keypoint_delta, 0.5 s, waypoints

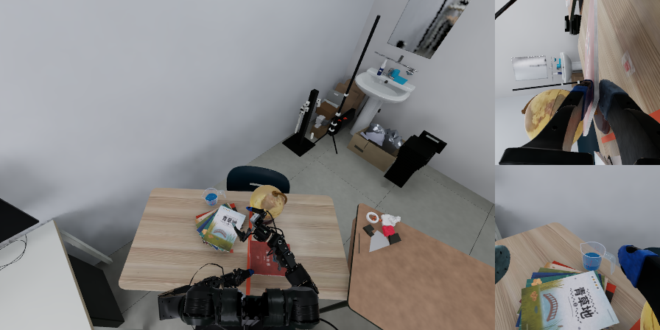R -4 920 423, -77 5 64, 64 -2 77, 93. L 50 1133 236, 91 23 34, -22 97 -8, 4. Camera 1253, 2 79 62, 100 -3 0

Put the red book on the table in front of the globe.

L541526556500507490500516490
